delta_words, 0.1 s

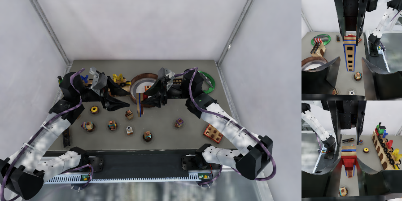R -17 551 370, -100 1 -5, -5 -1 100, 31. L -90 547 364, 100 0 4, 4 0 -100, 48. Camera 902, 1 84 54, 100 -2 0

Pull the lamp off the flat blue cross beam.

R right 0 tipaway 0 close 13 L right 15 down 4 away 11 ccw 2 tipleft 1 open 1
